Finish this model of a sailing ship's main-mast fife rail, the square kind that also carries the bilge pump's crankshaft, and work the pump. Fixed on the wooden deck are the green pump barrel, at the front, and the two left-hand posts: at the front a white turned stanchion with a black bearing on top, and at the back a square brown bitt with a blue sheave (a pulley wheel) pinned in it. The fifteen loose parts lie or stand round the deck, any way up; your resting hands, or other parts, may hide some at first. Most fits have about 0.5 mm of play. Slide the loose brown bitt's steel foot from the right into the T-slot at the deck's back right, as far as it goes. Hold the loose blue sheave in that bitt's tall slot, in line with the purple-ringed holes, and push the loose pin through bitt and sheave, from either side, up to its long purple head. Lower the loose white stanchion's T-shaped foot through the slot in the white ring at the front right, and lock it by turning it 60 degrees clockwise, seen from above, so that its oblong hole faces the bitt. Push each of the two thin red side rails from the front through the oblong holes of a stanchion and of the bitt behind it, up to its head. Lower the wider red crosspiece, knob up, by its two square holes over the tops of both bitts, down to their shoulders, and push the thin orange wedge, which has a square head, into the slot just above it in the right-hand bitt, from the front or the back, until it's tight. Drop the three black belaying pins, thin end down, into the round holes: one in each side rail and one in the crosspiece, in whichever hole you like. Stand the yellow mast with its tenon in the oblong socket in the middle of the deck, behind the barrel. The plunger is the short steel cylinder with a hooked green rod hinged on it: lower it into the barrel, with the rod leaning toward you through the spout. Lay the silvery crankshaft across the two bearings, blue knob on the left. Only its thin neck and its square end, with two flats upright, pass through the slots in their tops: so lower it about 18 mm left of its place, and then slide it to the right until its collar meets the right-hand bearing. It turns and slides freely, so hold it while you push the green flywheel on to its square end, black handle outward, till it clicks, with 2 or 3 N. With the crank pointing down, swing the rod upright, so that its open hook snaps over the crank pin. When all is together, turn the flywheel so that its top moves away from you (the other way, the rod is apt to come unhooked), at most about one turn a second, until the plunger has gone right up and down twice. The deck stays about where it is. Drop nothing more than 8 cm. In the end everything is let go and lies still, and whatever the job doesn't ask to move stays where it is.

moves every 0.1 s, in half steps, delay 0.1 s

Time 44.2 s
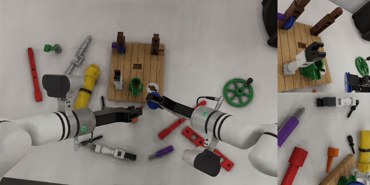C574 R505735307437565543437425520043e596657243 L495728299571564530571435472019e412679228

hold
hold
hold
hold
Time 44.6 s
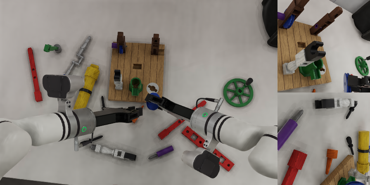C574 R505735307437564544438425521043e596658242 L495728299571564530571435472019e412679228

hold
L511512505
L521524510500502500500
L517518508
L517512508
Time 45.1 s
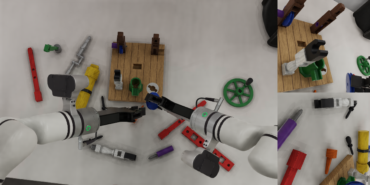C574 R505735307437564544438424521043e596658242 L497731300571564529570435471019e413680230

L519514508e498498520
L517512504e492494521
L509510509
L509512507
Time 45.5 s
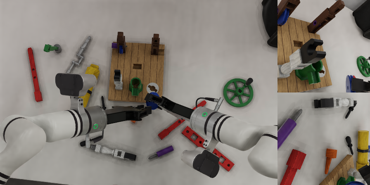C574 R505735307437564544438424521043e596658242 L500733301571564529570435471019e413679233

L512510503
L510508503
L506506503e492494515
L506504503e488492517
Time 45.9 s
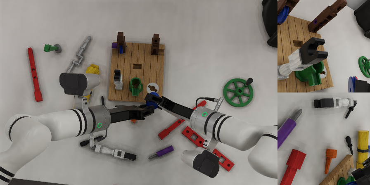C574 R505735307437564544438424521043e596658242 L502735302571564529570435471019e414680234

L505506506
L504508504
L504504502
hold
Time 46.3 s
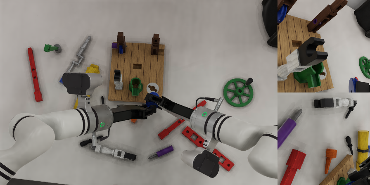C574 R505735307437564544438424521043e596658242 L503736303571564529570435471019e413679236

L500502500500500500481
L498502500498500500481
L500500500498500500491
L500500498500500500494
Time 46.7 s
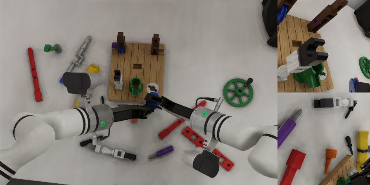C574 R505735307437564544438424520043e596658242 L504736303571564529570435472007e414679236

L500500498500500500494
L500500498500500500494
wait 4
R502500500500500500514
R502500500500500500512
